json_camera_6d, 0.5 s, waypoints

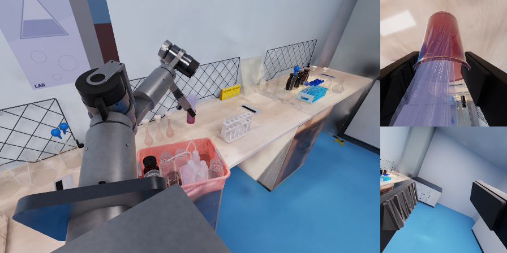R 451 147 -343, 78 -45 43, 50 4 -86, 72. L 7 -85 1061, 48 59 64, -33 -56 76, 48. Base. Head 55 35. Camera 665, 0 -82 -57
{"right": {"position": [0.451, 0.147, -0.343], "rotation": [-0.376, -0.890, -0.259, 0.500, 0.041, -0.865], "gripper": 0.072}, "left": {"position": [0.007, -0.085, 1.061], "rotation": [-0.813, 0.578, 0.076, -0.327, -0.560, 0.761], "gripper": 0.048}, "base": [0.000, 0.000, 0.000], "head": [0.962, 0.609]}

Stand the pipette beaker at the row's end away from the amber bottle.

{"right": {"position": [0.451, 0.148, -0.344], "rotation": [-0.374, -0.891, -0.257, 0.500, 0.040, -0.865], "gripper": 0.072}, "left": {"position": [0.019, -0.094, 1.090], "rotation": [-0.708, 0.705, -0.043, -0.528, -0.488, 0.695], "gripper": 0.042}, "base": [0.000, 0.000, 0.000], "head": [0.961, 0.609]}
